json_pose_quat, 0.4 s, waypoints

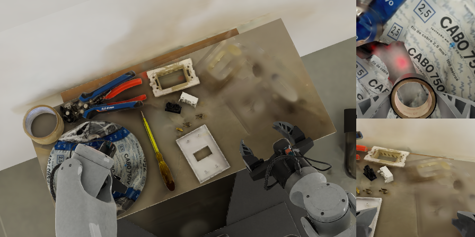R 261 -213 140, 81 11 -58, 15 -99 3, 79. L 323 158 41, 11 -2 -99, -74 -67 -7, 40. Camera 119 40 1276, 21 -8 -97, -36 -93 0
{"right": {"position": [0.261, -0.213, 0.140], "rotation": [0.022, -0.886, -0.073, -0.457], "gripper": 0.079}, "left": {"position": [0.323, 0.158, 0.041], "rotation": [0.015, -0.913, 0.403, -0.054], "gripper": 0.040}}

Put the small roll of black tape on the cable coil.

{"left": {"position": [0.323, 0.157, 0.034], "rotation": [0.014, -0.914, 0.402, -0.052], "gripper": 0.054}}
